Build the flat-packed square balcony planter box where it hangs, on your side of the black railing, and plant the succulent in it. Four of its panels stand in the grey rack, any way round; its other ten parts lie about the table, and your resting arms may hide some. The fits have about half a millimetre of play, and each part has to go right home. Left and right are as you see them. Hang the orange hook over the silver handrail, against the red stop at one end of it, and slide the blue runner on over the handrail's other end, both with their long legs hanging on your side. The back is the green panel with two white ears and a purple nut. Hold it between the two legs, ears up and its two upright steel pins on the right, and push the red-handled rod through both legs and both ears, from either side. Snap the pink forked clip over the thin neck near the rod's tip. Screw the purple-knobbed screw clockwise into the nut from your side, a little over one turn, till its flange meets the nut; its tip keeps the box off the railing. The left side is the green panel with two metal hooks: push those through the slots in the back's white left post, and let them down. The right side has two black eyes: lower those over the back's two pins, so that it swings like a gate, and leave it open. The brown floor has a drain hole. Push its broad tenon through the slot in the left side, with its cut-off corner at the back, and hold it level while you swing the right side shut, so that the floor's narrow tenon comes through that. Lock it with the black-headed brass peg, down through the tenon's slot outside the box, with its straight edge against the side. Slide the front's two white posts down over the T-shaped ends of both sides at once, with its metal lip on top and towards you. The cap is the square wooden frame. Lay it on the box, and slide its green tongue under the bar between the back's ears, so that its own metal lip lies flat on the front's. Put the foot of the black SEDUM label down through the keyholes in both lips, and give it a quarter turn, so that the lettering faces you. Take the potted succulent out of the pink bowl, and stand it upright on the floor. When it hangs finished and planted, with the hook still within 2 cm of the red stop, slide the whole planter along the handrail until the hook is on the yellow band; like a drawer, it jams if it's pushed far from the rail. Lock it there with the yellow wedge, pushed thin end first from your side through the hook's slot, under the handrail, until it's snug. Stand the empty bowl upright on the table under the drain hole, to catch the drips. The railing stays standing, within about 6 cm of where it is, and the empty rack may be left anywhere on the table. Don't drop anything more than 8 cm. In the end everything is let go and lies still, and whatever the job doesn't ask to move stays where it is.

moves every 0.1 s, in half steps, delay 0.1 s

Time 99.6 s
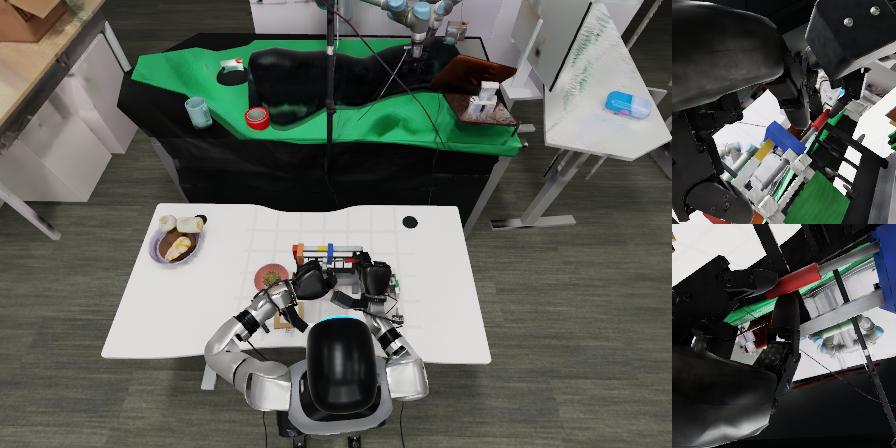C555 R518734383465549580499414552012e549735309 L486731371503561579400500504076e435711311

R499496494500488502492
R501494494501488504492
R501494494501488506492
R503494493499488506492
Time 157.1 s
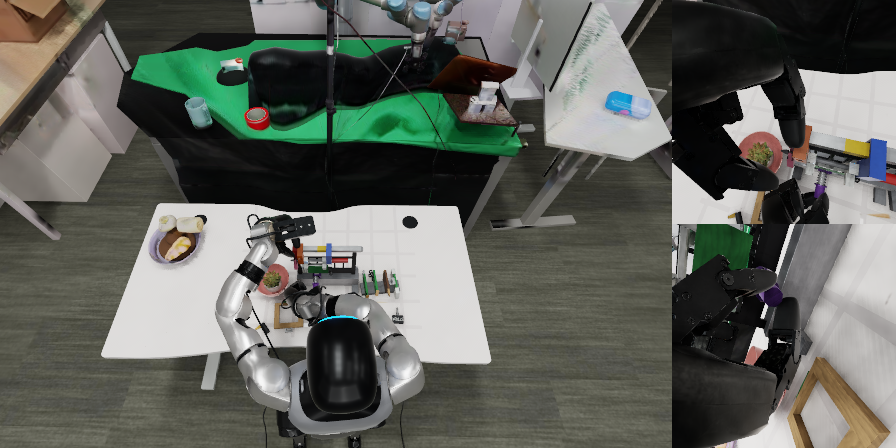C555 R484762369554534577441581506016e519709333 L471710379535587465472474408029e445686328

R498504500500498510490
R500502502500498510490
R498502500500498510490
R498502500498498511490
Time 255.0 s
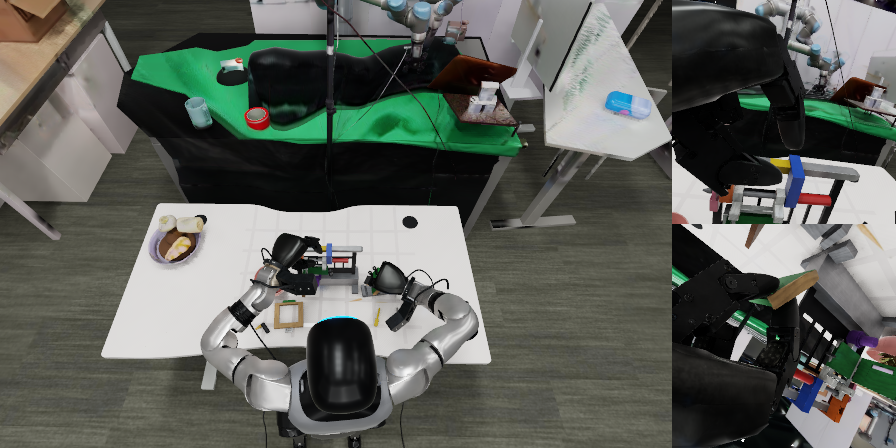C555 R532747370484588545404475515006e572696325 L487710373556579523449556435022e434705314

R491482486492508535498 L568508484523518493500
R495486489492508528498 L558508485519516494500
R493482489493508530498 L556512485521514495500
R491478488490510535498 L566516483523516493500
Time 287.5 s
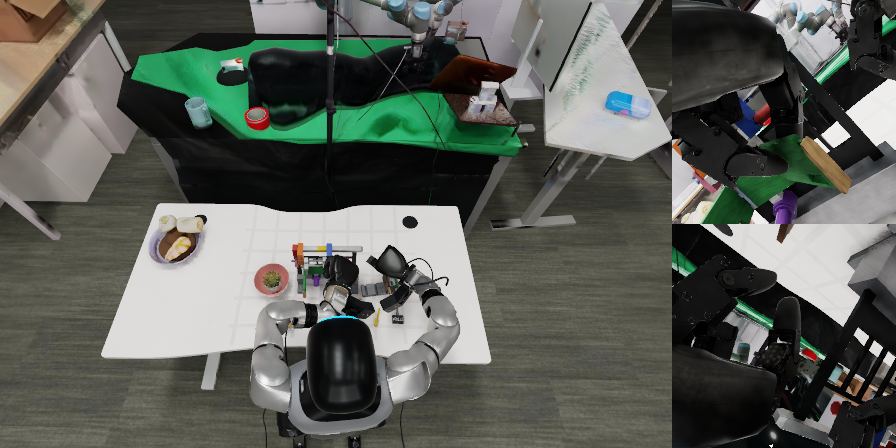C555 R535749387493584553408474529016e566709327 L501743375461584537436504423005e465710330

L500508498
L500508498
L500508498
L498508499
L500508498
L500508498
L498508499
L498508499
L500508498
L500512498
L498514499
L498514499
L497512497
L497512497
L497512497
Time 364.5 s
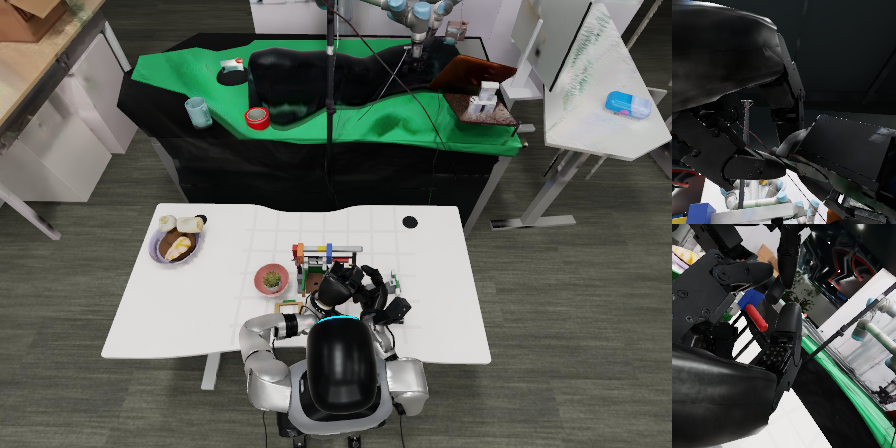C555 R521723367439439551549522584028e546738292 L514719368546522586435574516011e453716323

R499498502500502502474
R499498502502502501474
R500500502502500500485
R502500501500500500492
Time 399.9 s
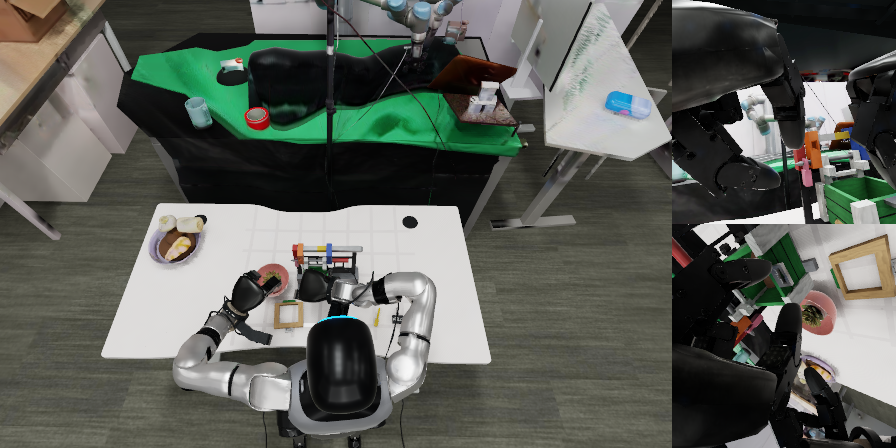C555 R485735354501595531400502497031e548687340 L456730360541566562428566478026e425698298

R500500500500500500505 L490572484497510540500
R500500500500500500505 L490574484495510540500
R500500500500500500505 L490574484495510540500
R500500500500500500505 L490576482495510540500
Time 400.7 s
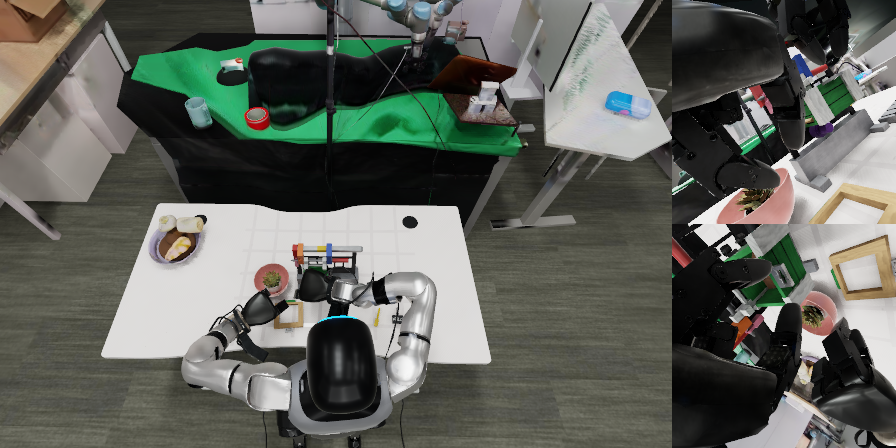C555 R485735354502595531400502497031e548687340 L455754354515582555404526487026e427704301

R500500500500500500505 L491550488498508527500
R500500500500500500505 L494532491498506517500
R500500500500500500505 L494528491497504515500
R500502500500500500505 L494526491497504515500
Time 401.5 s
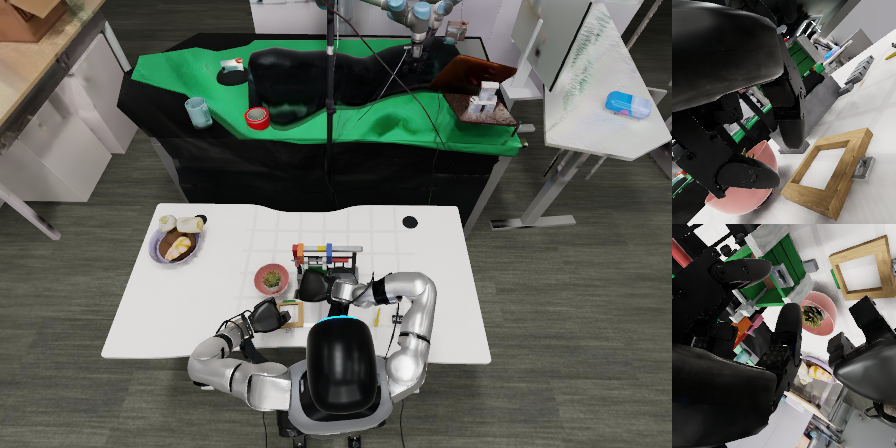C555 R485735354501595531400502497031e548687340 L454765352501584554400506493026e429707303

R500500500500500500505 L496522491496504511500
R500500500500500500505 L496518493498504509500
R500500500500500500505 L497510497499502506500
R500500500500500500505 L499506496
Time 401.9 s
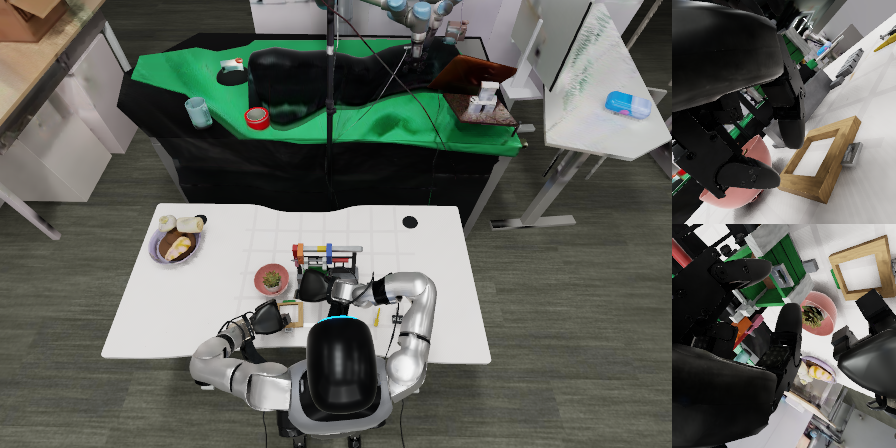C555 R485735354501595531400502497031e548687340 L453767352498585553400501494026e429708303

R500500500500500500505 L499504496
R500500500500500500505 L501504494
R500500500500500500505 L501504494
R500500500500500500505 L501502496
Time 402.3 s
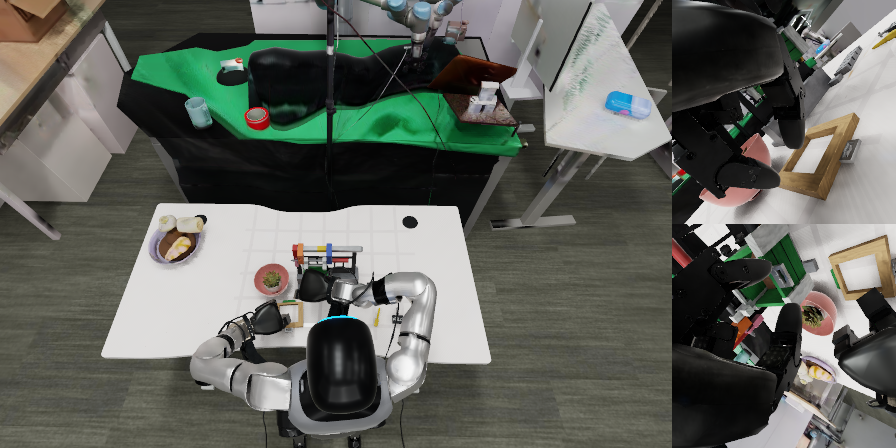C555 R485735354501595531400502497032e548687340 L453768352497585553400500494026e429709303

R500500500500500500505
R500500500500500500505
R500500500500500500505
R500500500500500500505
R500500500500500500505 L497512507500500500505
R500500500500500500505 L497522513500498500505
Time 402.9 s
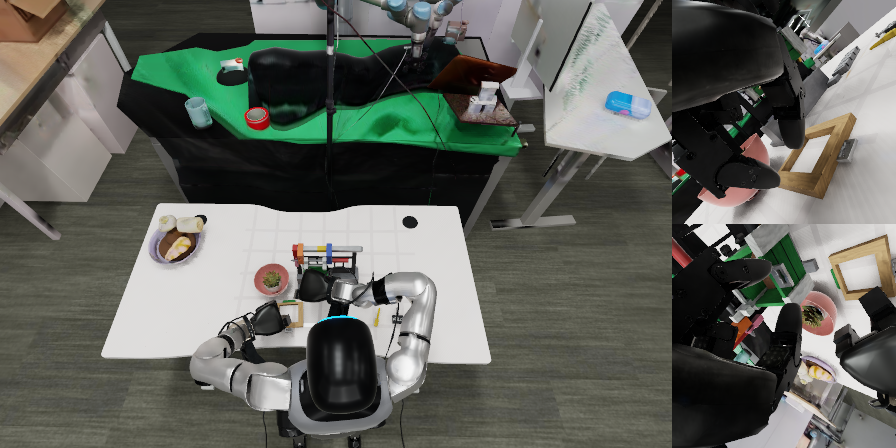C555 R485735354501595531400502497032e548687340 L453768351497585552400500495026e430709303

R500500500500500500505 L495522513
R500500500500500500505 L493518512
R500500500500500500505 L496514511
R500500500500500500505 L497514513
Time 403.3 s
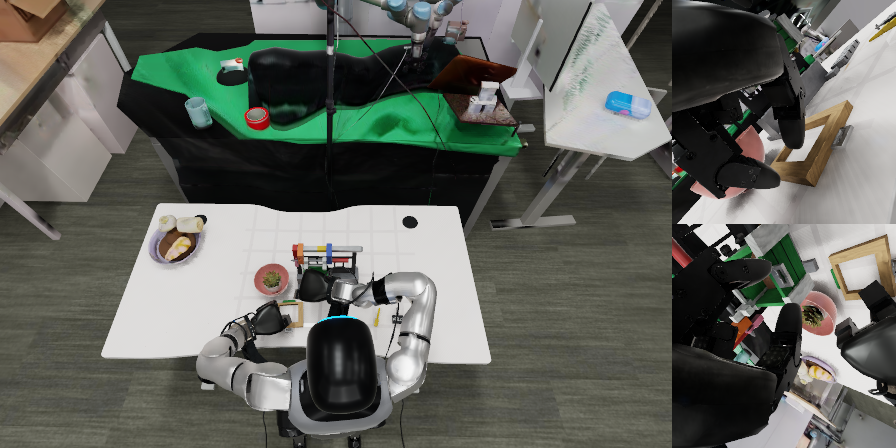C555 R485735354501595531400502497032e548687340 L453772353497585552400500494026e432712305

R500500500500500500505 L496508511
R500500500500500500505 L498508509
R500500500500500500505 L498510511
R500500500500500500505 L501512512
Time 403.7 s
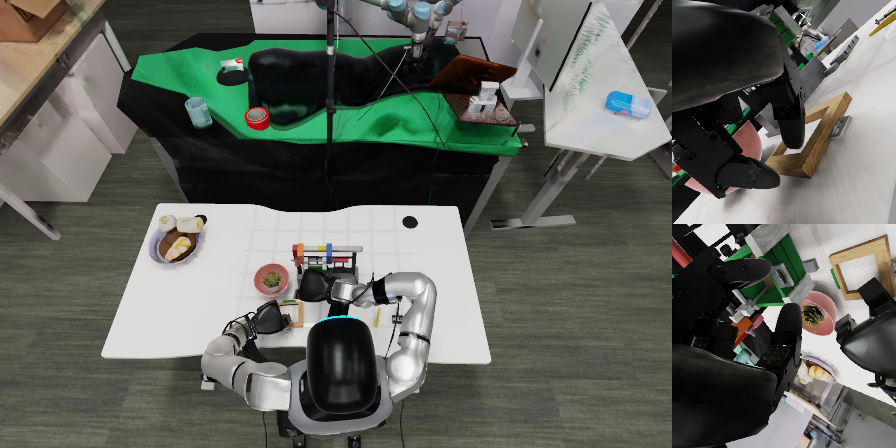C555 R485735354501595531400502497032e548687340 L453775354497585552400500494026e434714306

R500500500500500500505 L498508509
R500500500500500500505 L497502505
R500500500500500500505 L499502504
R500500500500500500505 L499502504
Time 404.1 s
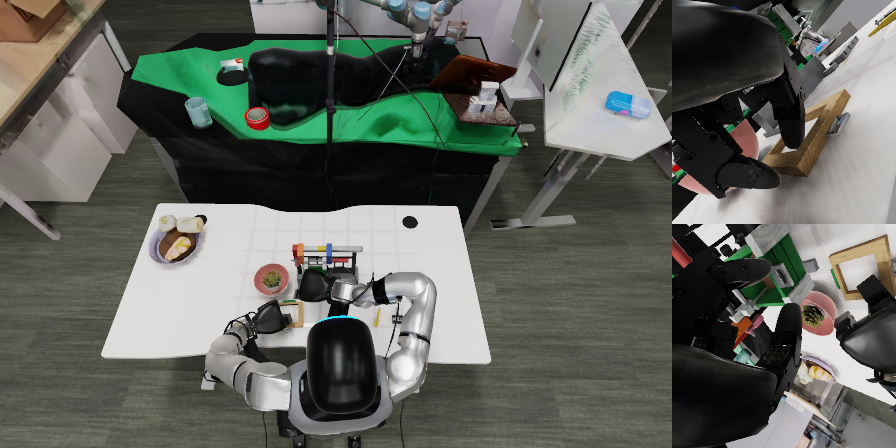C555 R485735354501595531400502497032e548687340 L453775355498585552400501495026e435715307

R500500500500500500505 L499502504
R500500500500500500505 L499502504
R500500500500500500505 L497502505
R500500500500500500505 L499502504
R500500500500500500505 L499502504
R500500500500500500505 L499502504
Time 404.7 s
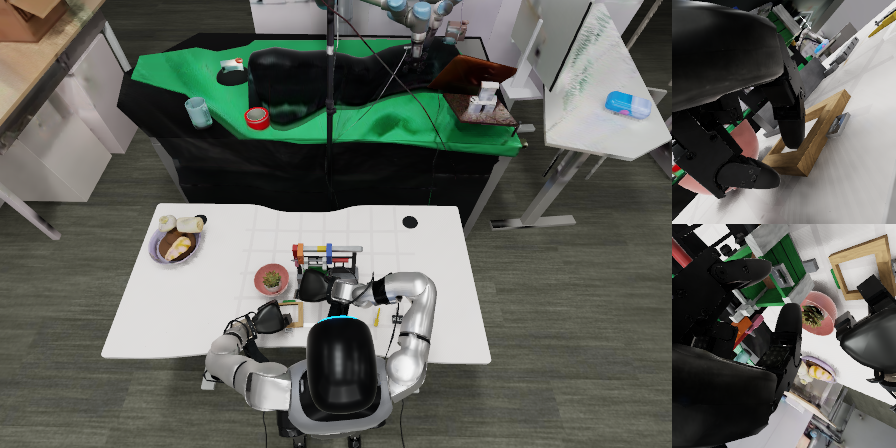C555 R485735354501595531400502497032e548687340 L453775355499585552400502495026e435716307

R500500500500500500505 L499502504
R500500500500500500505 L499502504
R500500500500500500505 L499502504
R500500500500500500505 L499502504
R500500500500500500505 L499502504500498502474
R500500500500500500505 L499502504500498502473
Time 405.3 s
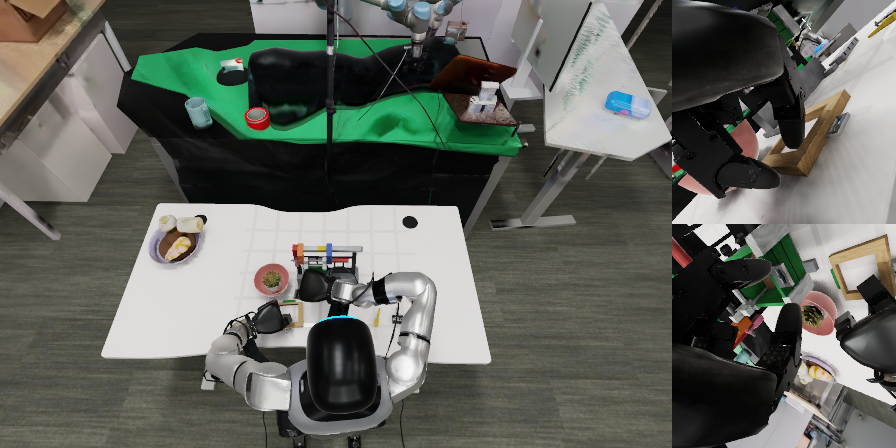C555 R485735354501595531400502497032e548687340 L452775355498585552400501495022e435716307

R500500500500500500505 L505500503500500500485
R500500500500500500505 L507500503500502498490
R500500500500500500505 L507500503500502498490
R500500500500500500505 L504500499500502498490
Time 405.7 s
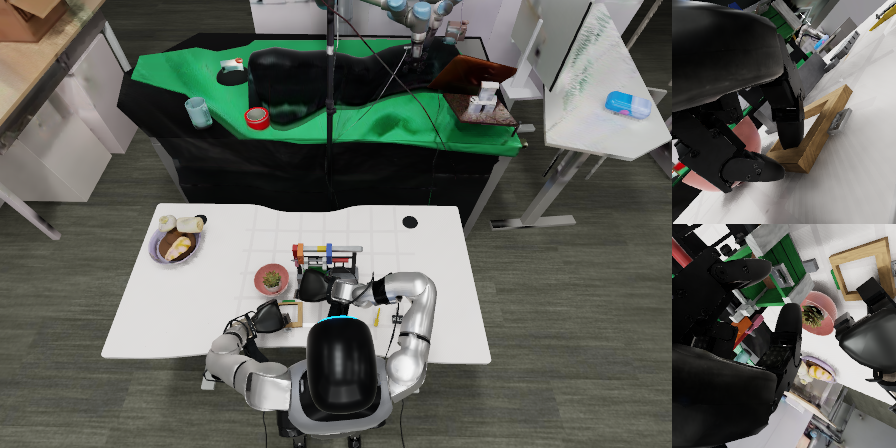C555 R485735354501595531400502497032e548687340 L452776355496585552400500494015e435715308

R500500500500500500505 L503492497
R500500500500500500505 L503484497
R500500500500500500505 L503468495
R500500500500500500505 L496456499
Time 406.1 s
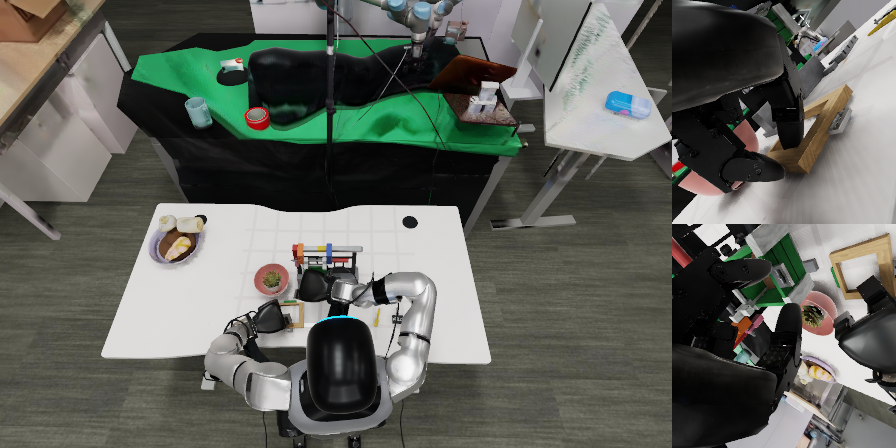C555 R485735354501595531400502497032e548687340 L453774355497586552400500495015e434714307

R500500500500500500505 L500444502
R500500500500500500505 L505438505
R500500500500500500505 L505456503
R500500500500500500505 L503478503
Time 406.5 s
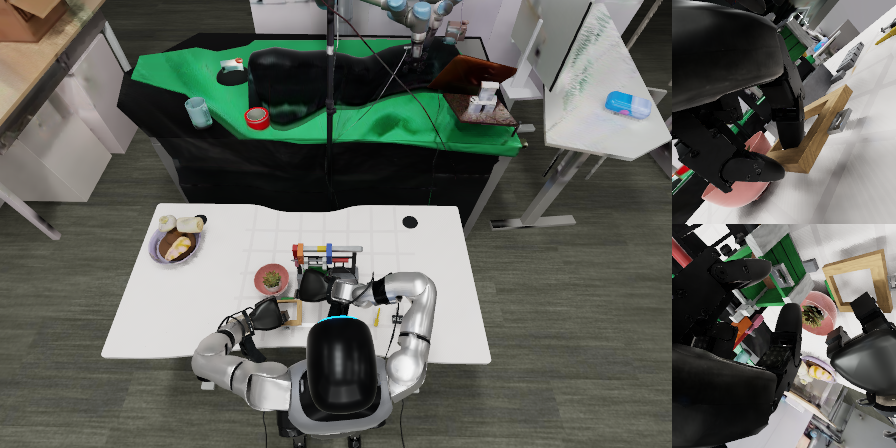C555 R485735354501595531400502497032e548687340 L452766354496586551400499495015e430708305

R500500500500500500505 L501490506
R500500500500500500505 L496492507
R500500500500500500505 L495492505
R500500500500500500505 L496490507
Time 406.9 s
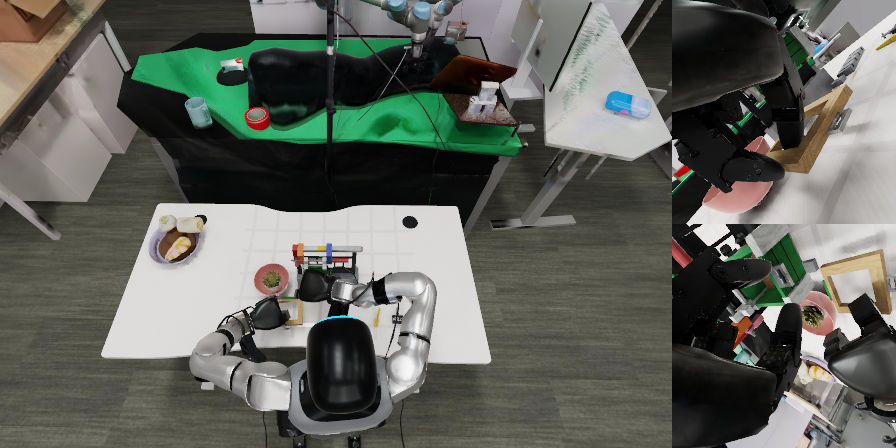C555 R485735354501595531400502498032e548687340 L453765354497586551400500495015e429707305

R500500500500500500505 L495492505
R500500500500500500505 L497496503
R500500500500500500505
R500500500500500500505
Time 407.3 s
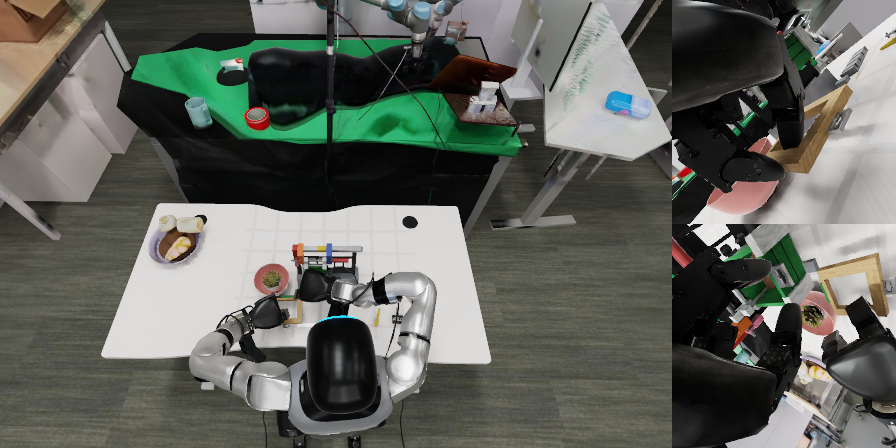C555 R485735354501595531400502498032e549687340 L453764355497585552400500495015e429706305

R500500500500500500505
R500500500500500500505
R514464525507508503505 L478468520507504513490
R526428549513516505505 L456436539514508525490
R533402562518520506505 L452420532512514534490
R531398563518518506505 L460424511507516537490
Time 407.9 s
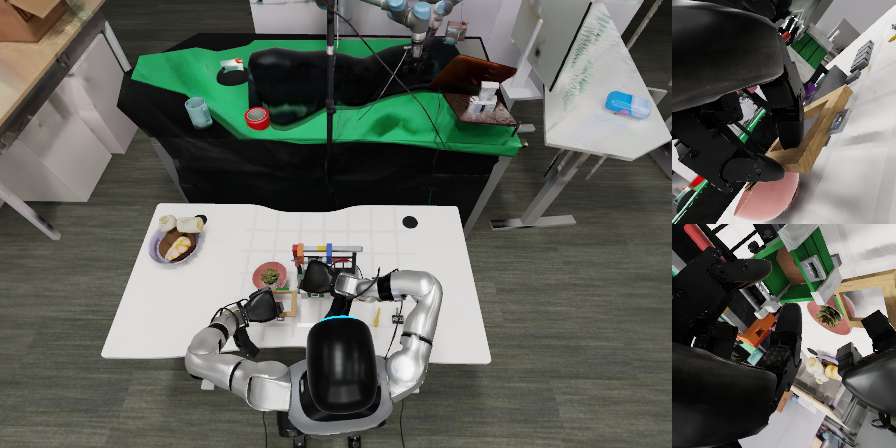C555 R488727361502593537400501505032e552684339 L447757359491581557400491497014e427701305

R531398563518518506505 L484430477496526528490
R532398568518520506505 L509434451488532517490
R531406565516520507505 L536444434479534497490
R530412559516518507505 L553450428474530484490
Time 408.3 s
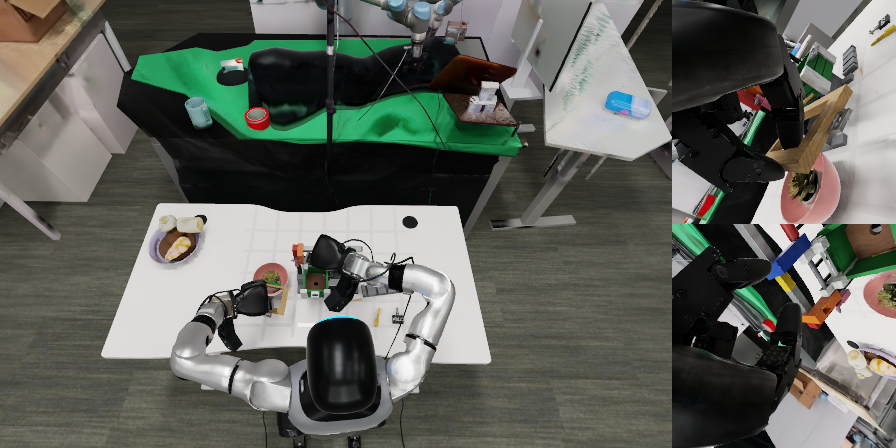C555 R494710372504588547401497516032e556677336 L444742357487580559403476511014e425689302

R519444537509512504505 L557454437473524473490
R508472519505506503505 L557448446477518470490
R501490506500502502505 L542460461482512477490
R499492502500500502505 L545456471486510476490
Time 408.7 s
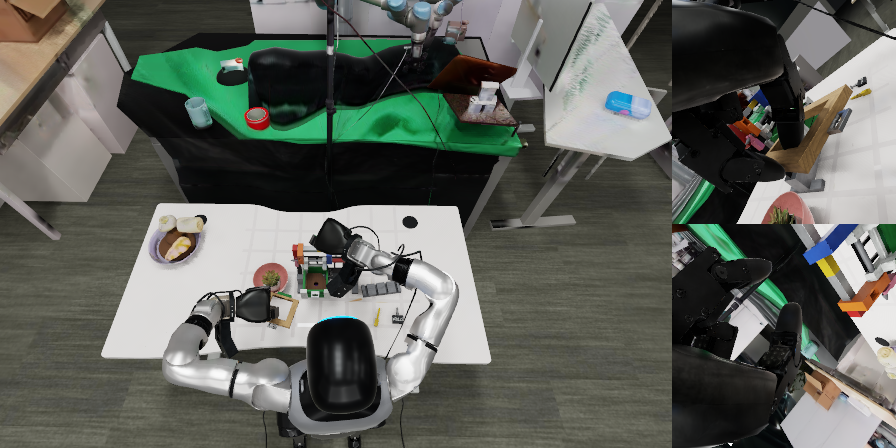C555 R497702377506586551402494521032e557674334 L452732346507588547404493527014e424683297

R501494504500502502505 L550450476486510475490
R501494504500502502505 L550448478488510474490
R500494502500502502505 L555466506495502481490
R500494502502500500505 L561482533503494487490
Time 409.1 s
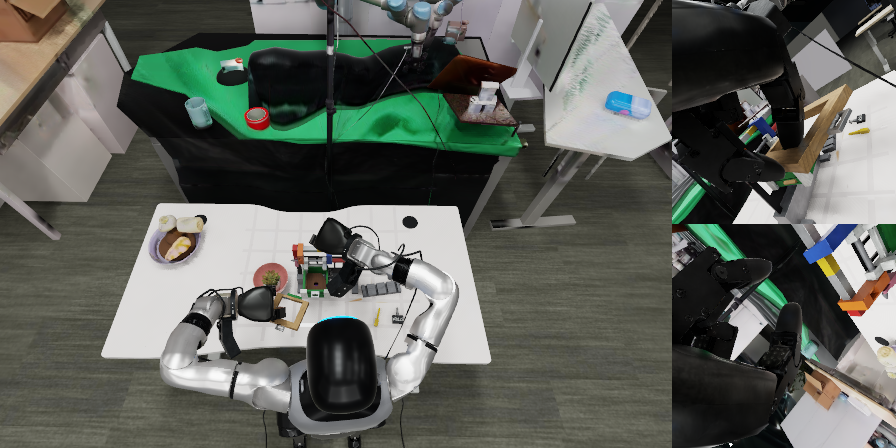C555 R497702378506586551403494521032e557674334 L459725343519589541405506531014e424681297

R500496502502500500505 L560490548508490490490
R500500502500500500505 L548508555510482498490
R500502500500500500505 L535524564511474504490
R500500500500500500505 L528528559510474506490
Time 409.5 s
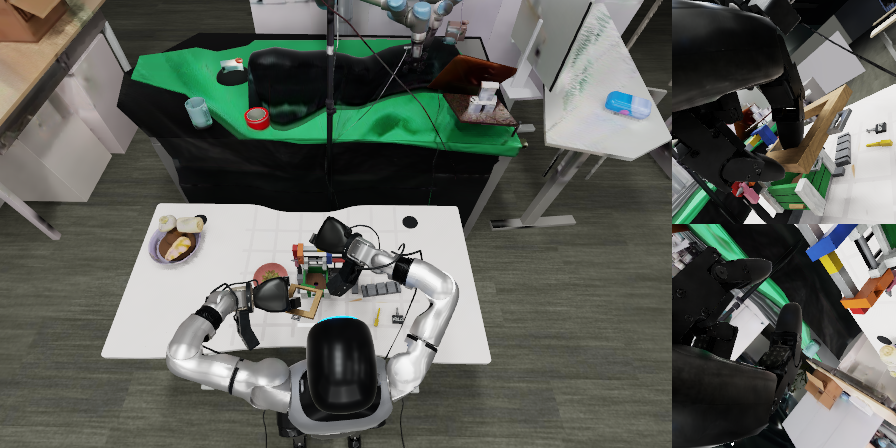C555 R497701378506586551403494522032e557674334 L470726352518587547403507523014e426685303

R500502498500500500505 L520532553508472506490
R500502500500500500505 L514532544506472507490
R500502500500500500505 L513530538503474505490
R500502500500500500505 L511522530503480505490e508532515
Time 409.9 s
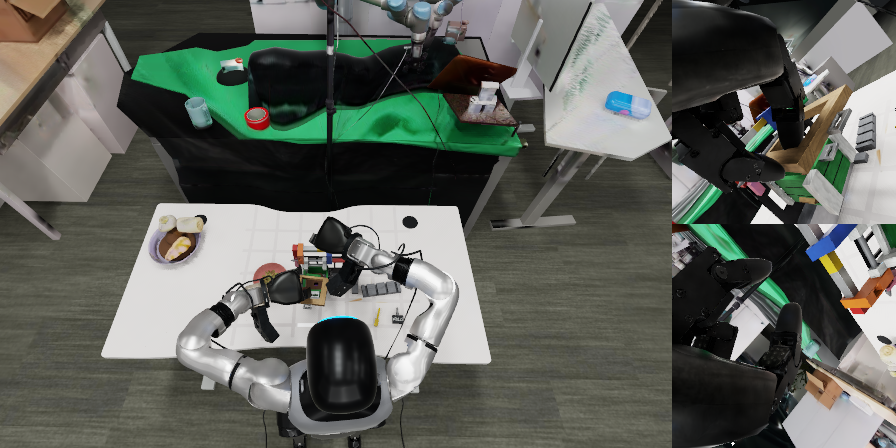C555 R497701378506586551403493522032e557674334 L473732360506585552400502508014e427690308

R500500500500500500505 L509520522503486503490e507530511
R500500500500500500505 L507514521505490503490
R500500500500500500505 L505508519507494503490
R500500500500500500505 L503512514504494501490
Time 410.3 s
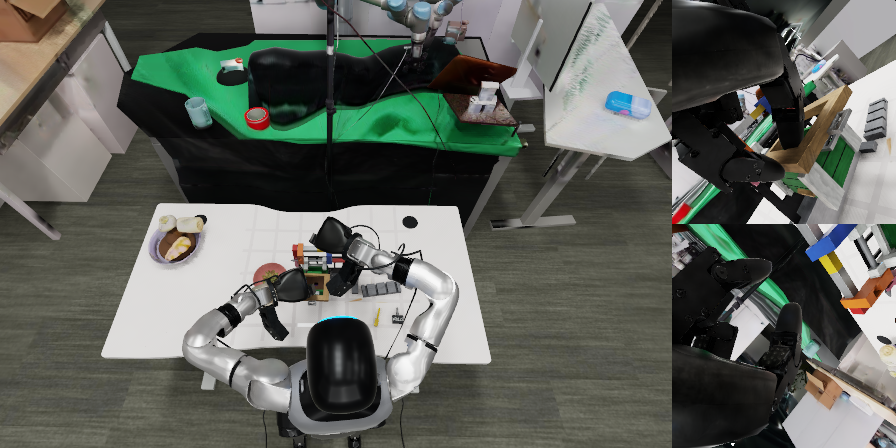C555 R497701378506586551403493522032e557674334 L475735363501585552400500502014e428694310

R500500500500500500505 L503512512502494501490
R500500500500500500505 L505514511
R500500500500500500505 L504514509500496502490
R500500500500500500505 L503512505
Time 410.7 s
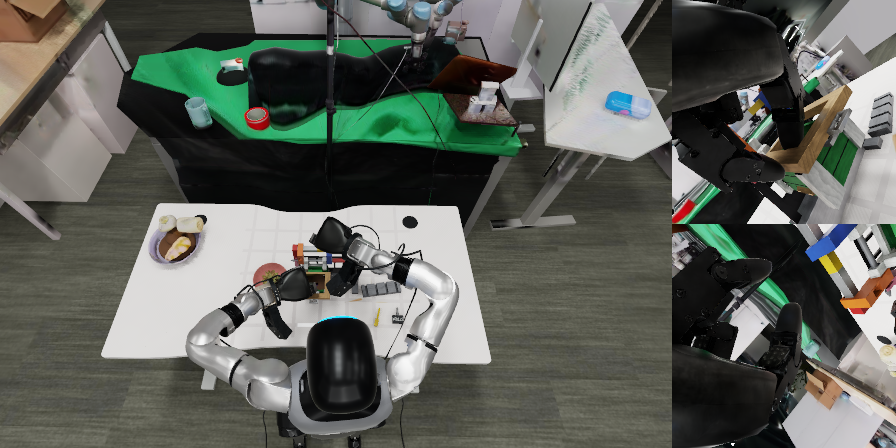C555 R497701378506586551403493522032e557674334 L475738364500585553400500499014e429696311

R500500500500500500505 L503506503
R500500500500500500505
R500500500500500500505
R500500500500500500505
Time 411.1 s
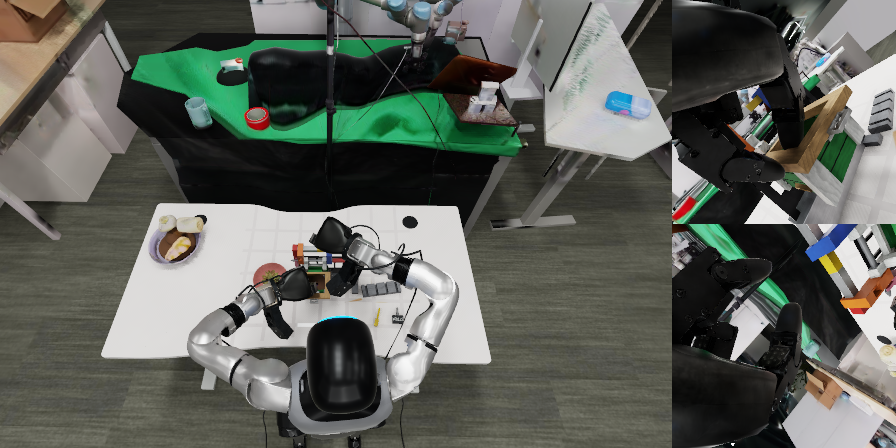C555 R497701378506586551403493522032e557674334 L475738365499585553400499498014e430696312

R500500500500500500505 L503502505
R500500500500500500505 L501504512502498500490
R500500500500500500505 L500502516
R500500500500500500505 L500500518
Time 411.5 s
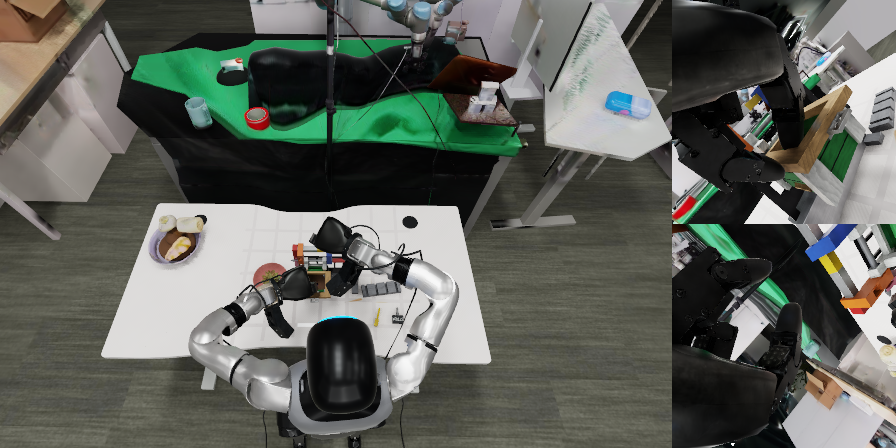C555 R497701378506586551403493522032e557674334 L475739366498585553400500498014e430697312

R500500500500500500505 L501498520
R500500500500500500505 L501498520
R500500500500500500505 L499498515
R500500500500500500505 L497496513
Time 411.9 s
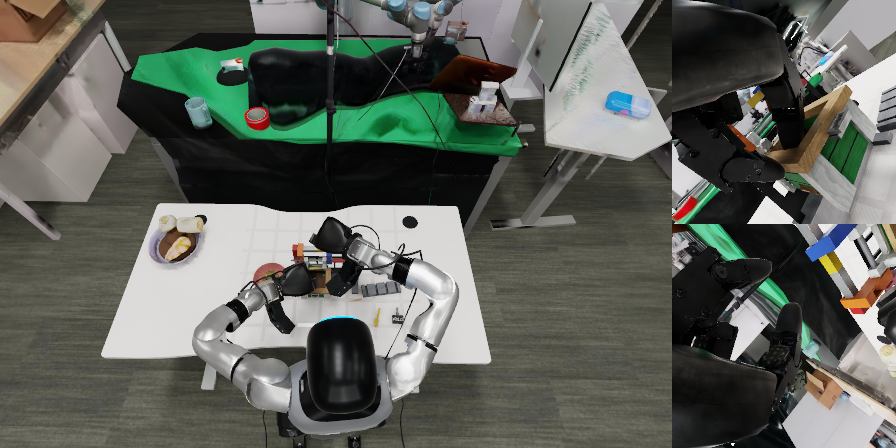C555 R497701378506586551403493522032e557674334 L475739369498584554400500497014e432698314

R500500500500500500505 L496494511502498500490
R500500500500500500505 L500494508
R500500500500500500505 L499494506
R500500500500500500505 L500496502
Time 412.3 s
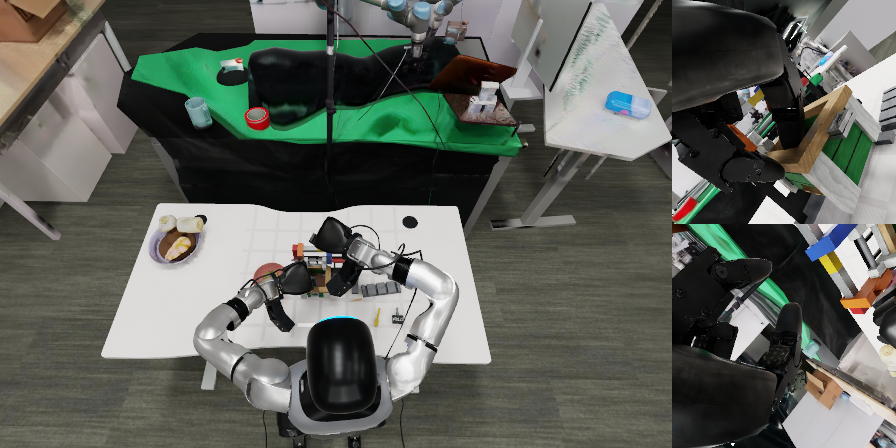C555 R497701378506586551403493522032e557674334 L475739370499584554400500498014e432698315

R500500500500500500505 L503500497500502500490
R500500500500500500505
R500500500500500500505
R500500500500500500505
R500500500500500500505
R500500500500500500505 L500498500500500500523
R500500500500500500505 L500498500500500500523
R500500500500500500505 L500498500500500500515
R500500500500500500505 L502498501500500500511
R500500500500500500505 L502498501500500500508
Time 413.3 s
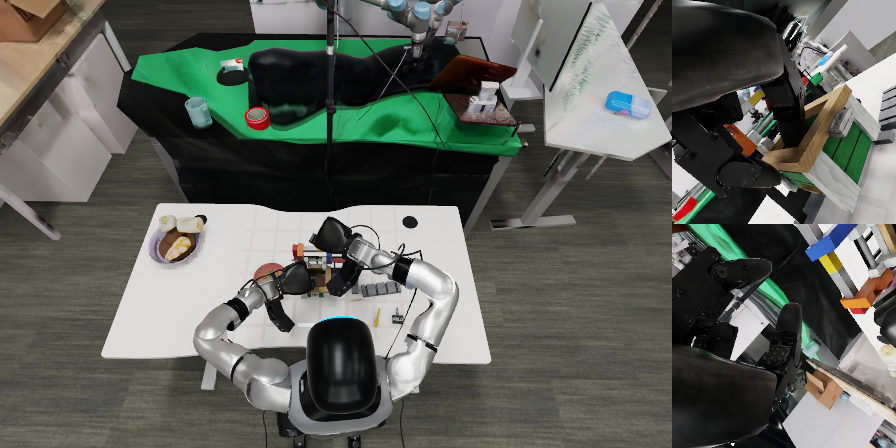C555 R497701378506586551403493522032e557674334 L475739370498584554400499498025e432698315

R500500500500500500505 L500498502500500500506
R500500500500500500505 L502498500500500498505
R500500500500500500505 L502498501500500498505
R500500500500500500505 L500498502500500498505
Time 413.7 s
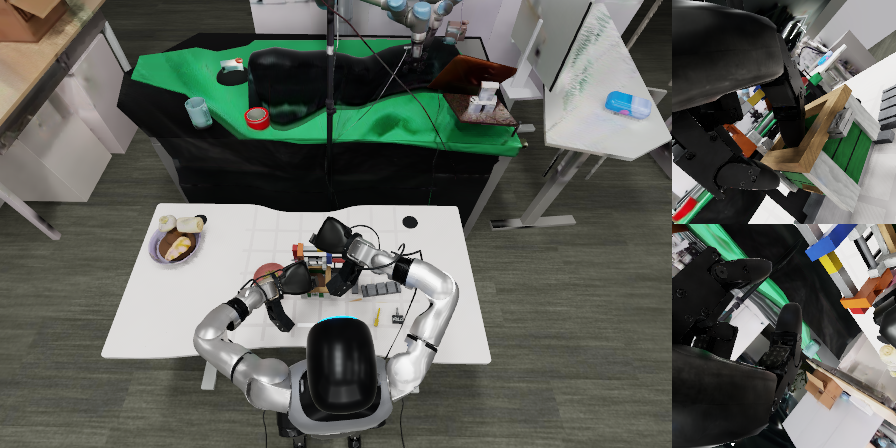C555 R497701378506586551403493522032e557674334 L475739370498585553400499498027e432697315

R500500500500500500505 L501488494502500500505
R500500500500500500505 L499480488502500500505
R500500500500500500505 L503462477
R500500500500500500505 L504454472
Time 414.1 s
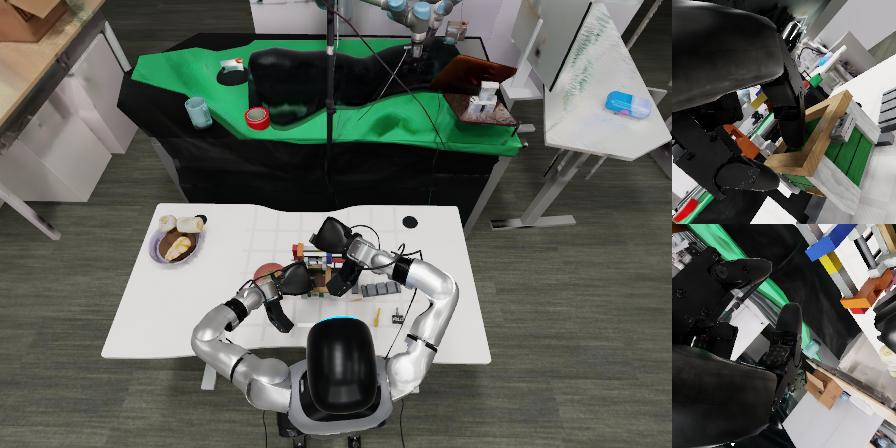C555 R497701378506586551403493522032e557674334 L475737368498584554400499498027e431696314

R500500500500500500505 L506464480
R500500500500500500505 L506482490
R500500500500500500505 L502494500
R500500500500500500505 L498496500
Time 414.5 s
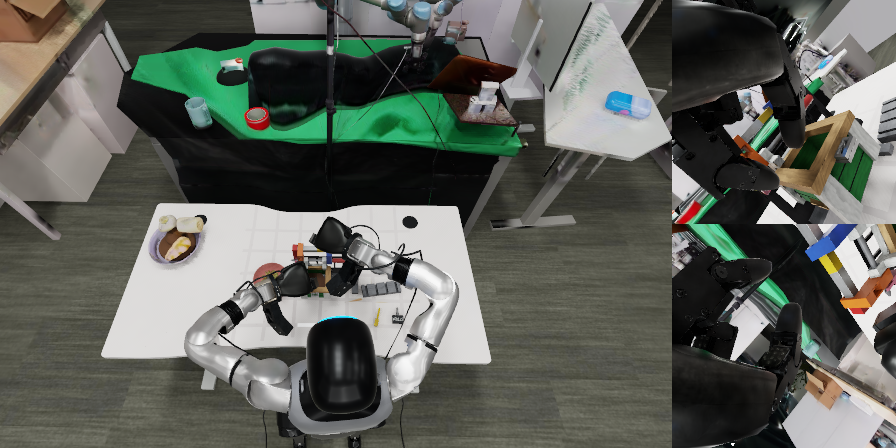C555 R497701378506586551403493522032e557674334 L475732365499584554400500498027e429693311

R500500500500500500505
R500500500500500500505
R500502500500500500505
R500500500500500500505
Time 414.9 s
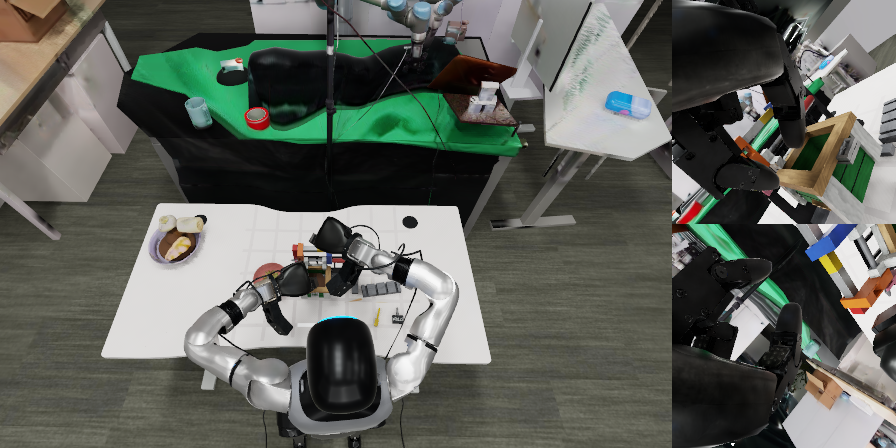C555 R497701378506586551403493522032e557674334 L475732365499584554400500498027e429693311

R500500500500500500505
R500500500500500500505
R500500500500500500505
R516522490496498499517
R535544482491496498517
R546560475489492498514
R530546479493492497510
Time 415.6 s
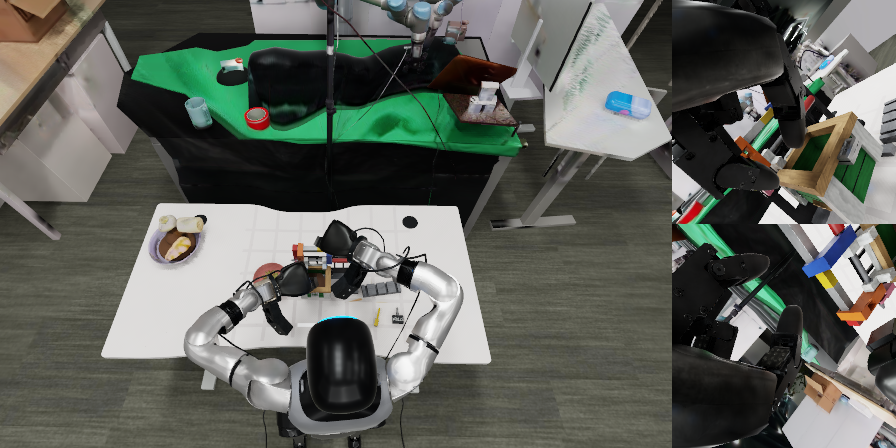C555 R501706376505588548403494522040e560675333 L475731365499584554400500498027e429693311

R530546477493490497508
R535552475491490498506
R547564471489490496506
R528546477491492496505
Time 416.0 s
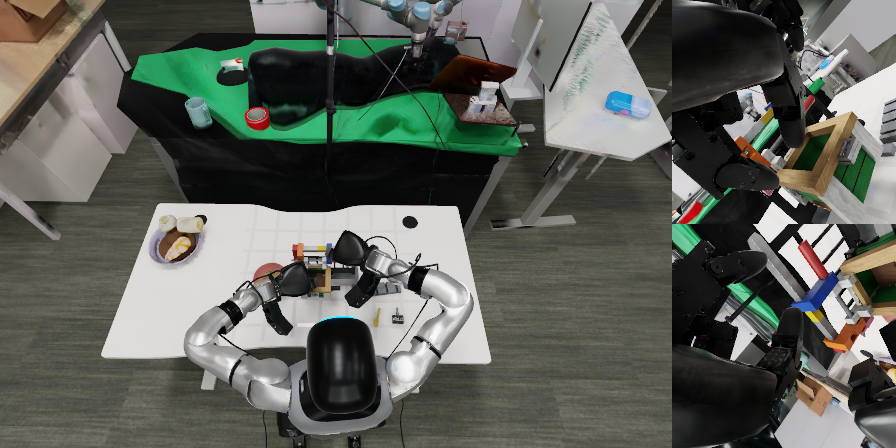C555 R508714373504590543402495519043e566679330 L475731365499584554400500498027e429693311

R530546477491492496505
R535554475489492498505
R546566469487490497505
R531548476491492498505
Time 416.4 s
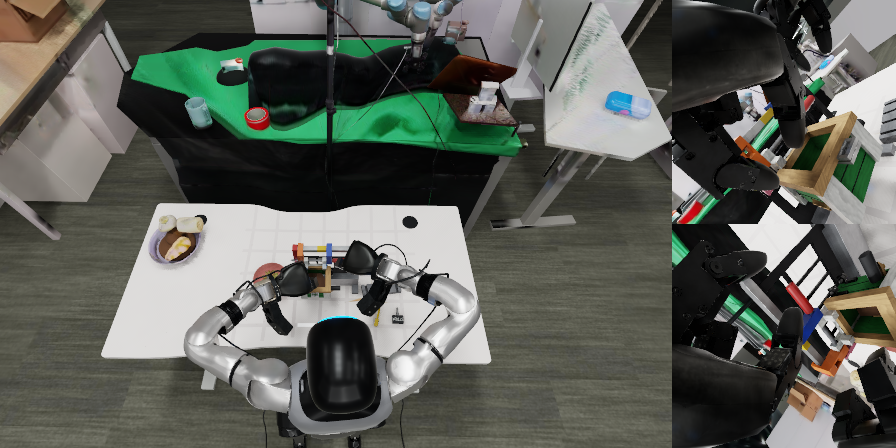C555 R516724369503593537401497516043e570682327 L475731365499584554400500498027e429693311

R532548478491492498505
R540556476489492498505
R549566472487492497505
R534548478489494496505
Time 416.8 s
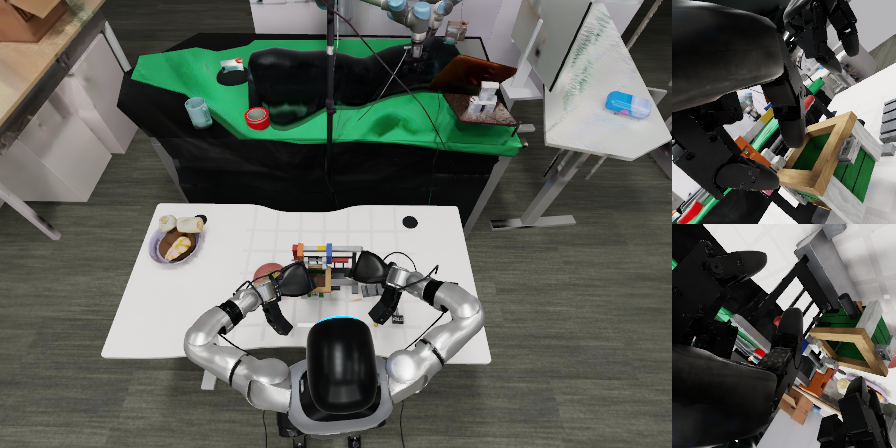C555 R521731366502594533401498513043e573684325 L475731365499584554400500498027e429693311

R535548475489494496505
R541556472489492498505
R550568470487492497505
R536548477489494498505
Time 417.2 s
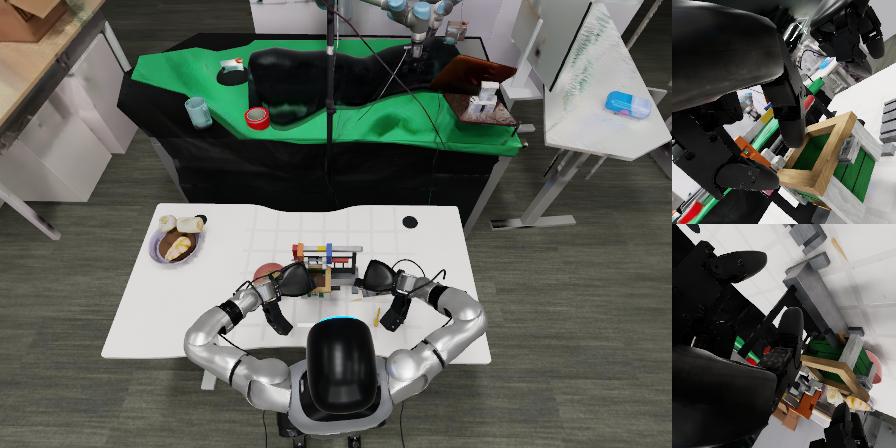C555 R528740362502596528400500509044e574686323 L475731365499584554400500498028e429693311

R537548475489494498505
R540556470487492499505
R552568467485492495505
R537550475487494497505
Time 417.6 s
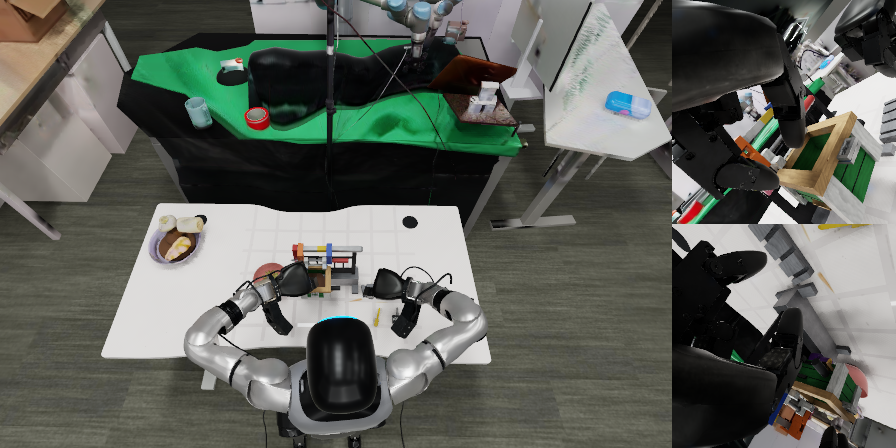C555 R536749359502597523400501506044e575690323 L475731365499584554400500498028e429693311

R539550474487494497505
R538552471487494499505
R542556470487494497505
R535544473489496496505
